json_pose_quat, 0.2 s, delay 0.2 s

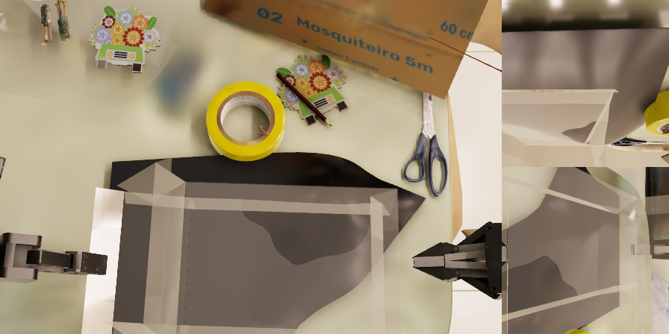R 244 -205 145, 4 84 -55, 100 -5 0, 0. L 257 221 75, -4 -88 -47, -2 -47 88, 2. Camera 162 14 913, 26 0 -97, -2 -100 0
{"right": {"position": [0.244, -0.205, 0.145], "rotation": [0.329, -0.636, -0.607, -0.345], "gripper": 0.000}, "left": {"position": [0.257, 0.221, 0.075], "rotation": [0.515, 0.857, -0.019, -0.011], "gripper": 0.002}}

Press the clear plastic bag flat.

{"right": {"position": [0.258, -0.152, 0.175], "rotation": [0.294, -0.653, -0.627, -0.307]}, "left": {"position": [0.256, 0.212, 0.098], "rotation": [0.516, 0.856, -0.020, -0.011], "gripper": 0.000}}
